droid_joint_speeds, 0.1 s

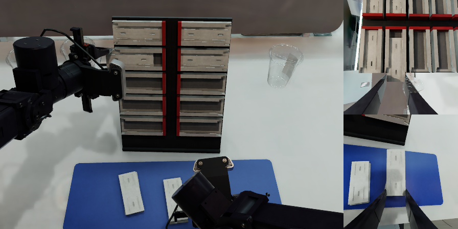R joints 47 102 58 -21 32 35, 323 -85 46, 61 -9 -79, 4 -99 14, 38. L joints -11 109 84 7 22 88, 556 143 237, 80 -52 -30, -35 2 -94, 41. Camera 8 10 708, 64 0 -77, -1 -100 -1

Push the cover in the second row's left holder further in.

[-0.23, -0.32, -0.37, 0.65, 0.05, -1.12, 0.70, 0.15, -0.01, -0.03, -0.02, 0.16, 0.09, 0.41]
